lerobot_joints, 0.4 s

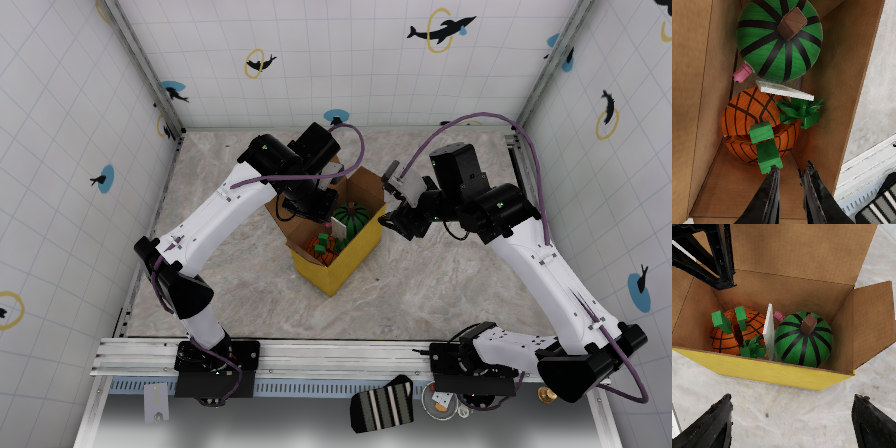R joints 32 68 79 -58 -20 -22, 239 -99 309, 39 62 -68, 86 -50 3, 64. L joints -44 99 111 -85 7 -20, 247 42 267, 14 -28 -95, -43 -88 19, 13. Camera -165 -14 946, 50 4 -87, 2 -100 -3
{"right_j1.pos": 32.2, "right_j2.pos": 68.2, "right_j3.pos": 79.1, "right_j4.pos": -57.5, "right_j5.pos": -19.8, "right_j6.pos": -22.4, "right_grip.pos": 70, "left_j1.pos": -44.2, "left_j2.pos": 99.4, "left_j3.pos": 111.0, "left_j4.pos": -84.9, "left_j5.pos": 6.8, "left_j6.pos": -19.5, "left_grip.pos": 15}

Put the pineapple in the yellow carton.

{"right_j1.pos": 31.1, "right_j2.pos": 67.4, "right_j3.pos": 76.9, "right_j4.pos": -59.7, "right_j5.pos": -20.4, "right_j6.pos": -22.1, "right_grip.pos": 70, "left_j1.pos": -43.5, "left_j2.pos": 102.4, "left_j3.pos": 110.9, "left_j4.pos": -82.2, "left_j5.pos": 11.3, "left_j6.pos": -20.1, "left_grip.pos": 15}
